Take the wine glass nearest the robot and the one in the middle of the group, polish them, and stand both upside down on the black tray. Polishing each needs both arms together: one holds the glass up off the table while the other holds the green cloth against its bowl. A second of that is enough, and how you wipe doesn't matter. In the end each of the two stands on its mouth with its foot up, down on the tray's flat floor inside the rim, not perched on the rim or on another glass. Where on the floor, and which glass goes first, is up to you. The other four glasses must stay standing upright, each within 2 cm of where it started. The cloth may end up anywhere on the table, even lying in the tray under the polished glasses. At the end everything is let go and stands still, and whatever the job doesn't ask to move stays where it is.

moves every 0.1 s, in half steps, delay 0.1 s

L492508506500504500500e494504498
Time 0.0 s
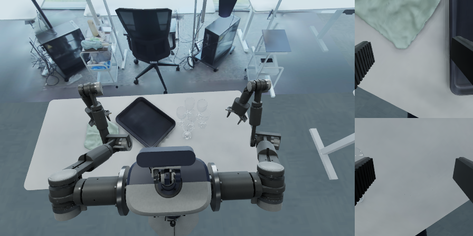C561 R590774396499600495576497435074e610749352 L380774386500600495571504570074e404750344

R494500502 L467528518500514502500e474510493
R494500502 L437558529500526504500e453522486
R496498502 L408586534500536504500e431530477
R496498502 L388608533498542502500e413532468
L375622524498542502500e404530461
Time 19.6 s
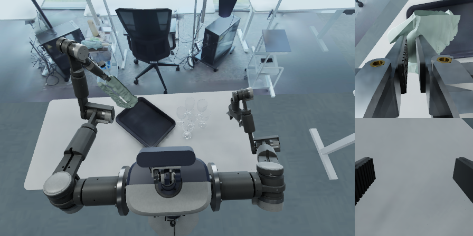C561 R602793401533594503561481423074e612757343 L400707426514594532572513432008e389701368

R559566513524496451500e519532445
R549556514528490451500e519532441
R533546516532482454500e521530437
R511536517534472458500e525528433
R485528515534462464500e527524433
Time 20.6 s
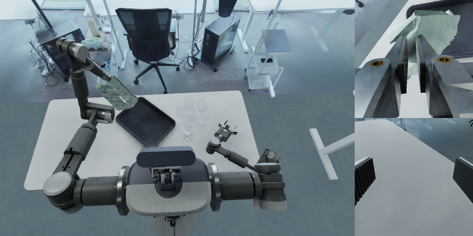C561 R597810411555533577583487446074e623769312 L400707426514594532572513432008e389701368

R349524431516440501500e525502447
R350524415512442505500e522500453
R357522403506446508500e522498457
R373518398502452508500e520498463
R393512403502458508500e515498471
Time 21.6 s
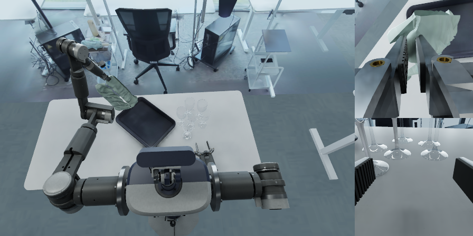C561 R541814376483521596598500518074e632769295 L400707426514594532572513432008e389701368

hold
hold
hold
hold
hold
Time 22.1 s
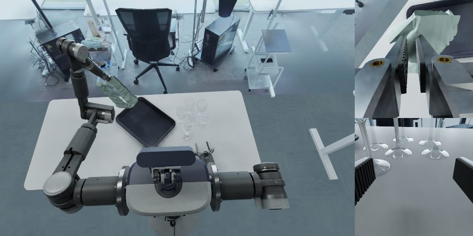C561 R541815375482521596598500518074e632769295 L400707426514594532572513432008e389701368

hold
hold
hold
hold
hold
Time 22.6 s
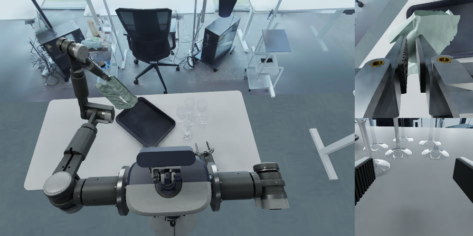C561 R541815375482521596598500518074e632769295 L400707426514594532572513432008e389701368

hold
hold
hold
hold
hold
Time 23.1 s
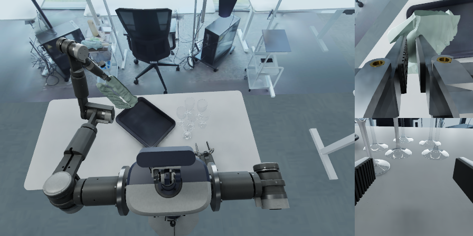C561 R541815375482521596598500518074e632768296 L400707426514594532572513432008e389701368

hold
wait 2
R476496509504490502500e503496518
R429488523512466505500e509484557
R405486527516450505500e516472583
R431494521512460501500e515472571
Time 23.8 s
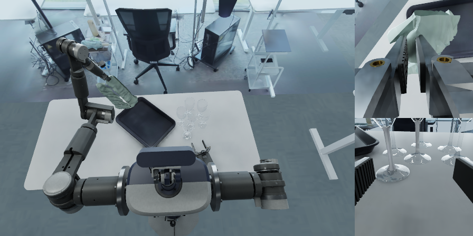C561 R530813377466516593594503534074e633767301 L400707426514594532572513432008e389701368

R475498511506482496500e506486534
R496498504
hold
hold
hold
R494502510502500500468
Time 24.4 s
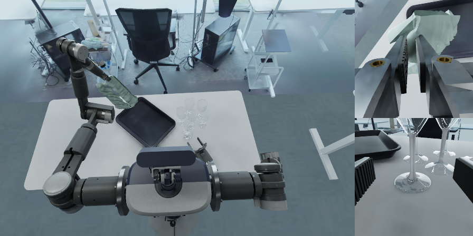C561 R525813379455512588589500546074e634764309 L400707426514594532572513432008e389701368

R487504519502500500468
R483504523500500502477
R483502525
R489500517500500500505
R489500517502500500491
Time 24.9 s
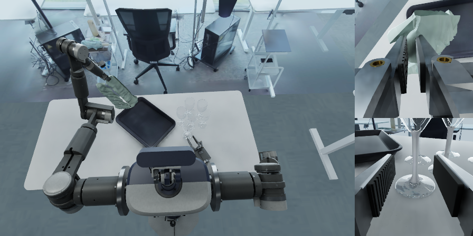C561 R521814383454512588589500546040e632765311 L400707426514594532572513432008e389701368

R487502523502502500490e483500525
R487502527500502500492e481500529
R483500527
R487500527
R487502523
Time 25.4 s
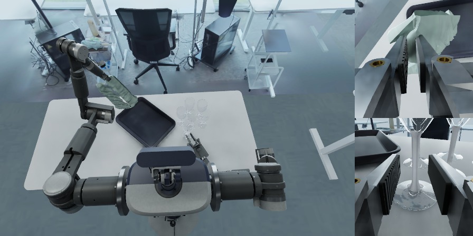C561 R518815389455512588589500545029e628765315 L400707426514594532572513432008e389701368

R487502525500500500495
R487502525500500500495
R489498521
R493498512500500500476
R498500504500500500476
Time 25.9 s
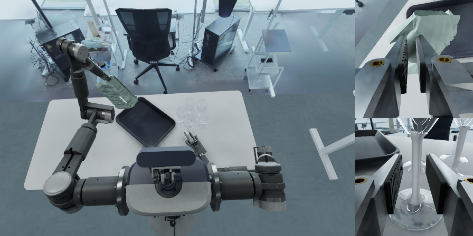C561 R515816394455512588589500545019e625766318 L400707426514594532572513432008e389701368

R500500500500500500487
R500500500500500500493
R500500500500500500493
R500500500500500500493
R496490498
R492480496
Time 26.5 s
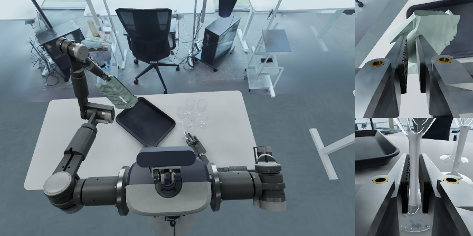C561 R515816395455512588589500545009e624766318 L400707426514594532572513432008e389701368

R477472489510500491493
R463466482523500479493
R445460477525498477493e452518506
R437458475523500477493e448518507
R428444488523500477493
